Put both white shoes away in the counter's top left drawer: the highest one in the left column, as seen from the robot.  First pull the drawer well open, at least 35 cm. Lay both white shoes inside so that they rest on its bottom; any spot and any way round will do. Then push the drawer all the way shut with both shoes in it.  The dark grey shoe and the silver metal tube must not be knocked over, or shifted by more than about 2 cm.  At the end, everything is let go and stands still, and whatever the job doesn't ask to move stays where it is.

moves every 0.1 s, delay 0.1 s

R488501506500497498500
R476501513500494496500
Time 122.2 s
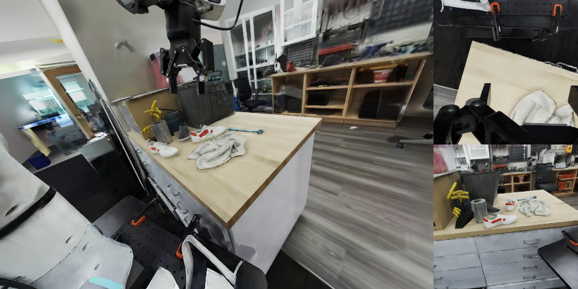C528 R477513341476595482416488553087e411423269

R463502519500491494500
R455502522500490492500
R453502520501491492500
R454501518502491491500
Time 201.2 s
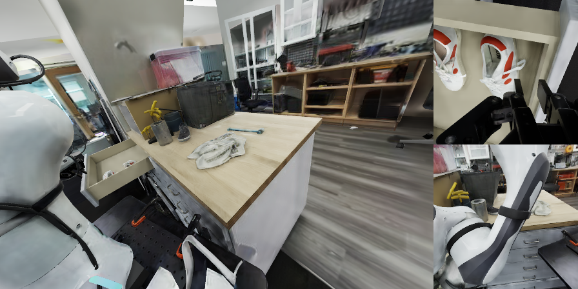C528 R274593409496590543430528435015e355469327

R472504481516499489485
R469508481518498488494
R473509488516498490500
R470515487517497490500
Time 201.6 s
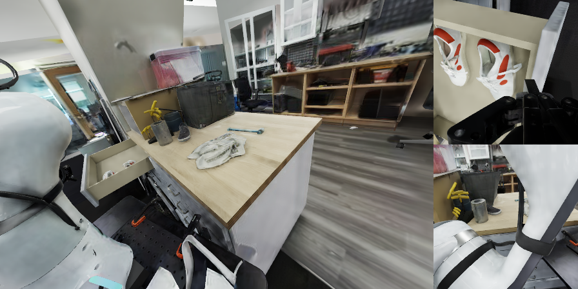C528 R269595399508584553434545439000e347472317

R469521488519496489500
R472519494517496491500
R474528497517496492500
R477536502516496493500
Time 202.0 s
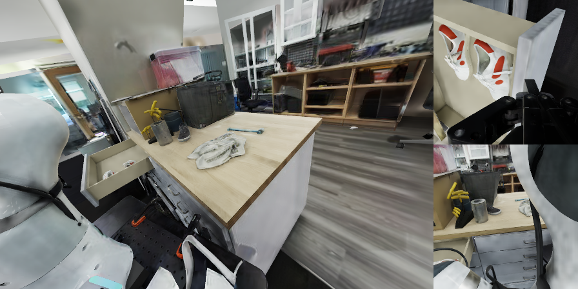C528 R265600392516576563441559444000e340481309

R480533507514496495500
R483536511513496496500
R485536513512495497500
R488529516511495498500
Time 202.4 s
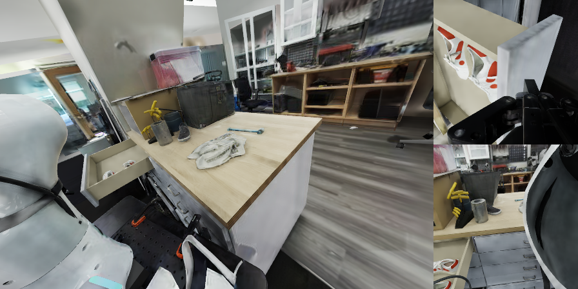C528 R265611392520569570446567449000e337492306

R491524516509495499500
R493516517508496499500
R495510517507496500500
R496505517506497500500
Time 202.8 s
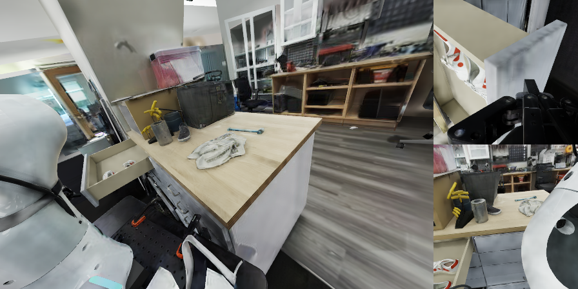C528 R267617396522565573449571452000e336500306

R498503516505497501500
R499503516504496501500
R500504516504496501500
R506504521504496501500
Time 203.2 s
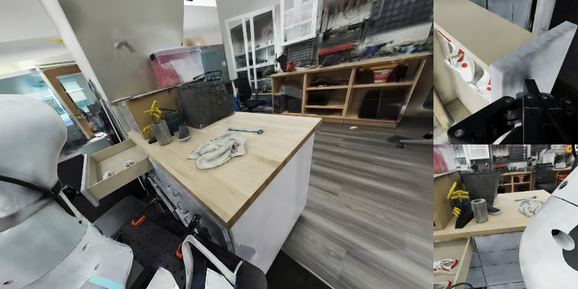C528 R268618398522563574449572453000e336501307

R512504525504497500500
R520504531504497499500
R526504536504497499500
R531504540504497499500
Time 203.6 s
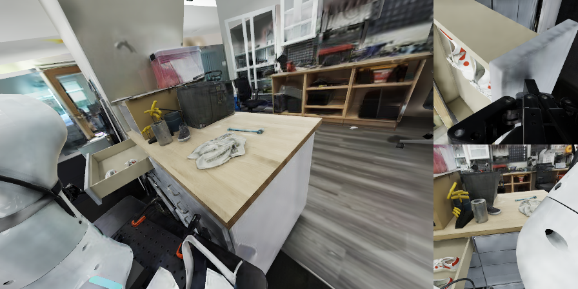C528 R272618403523561576450574455000e336501308

R535504543503497498500
R528504534503497499500
R529503534502498498500
R529503533502497498500
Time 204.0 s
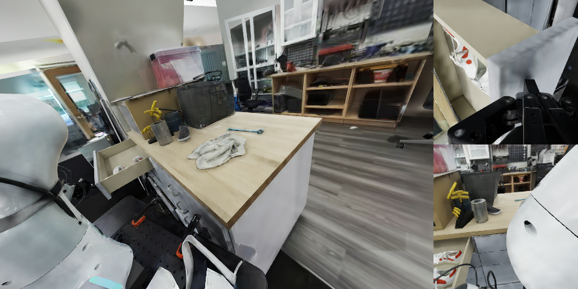C528 R282618413525559577452577458000e338501311

R525503529502497499500
R528503531502497499500
R531503534503497498500
R529503532502497498500
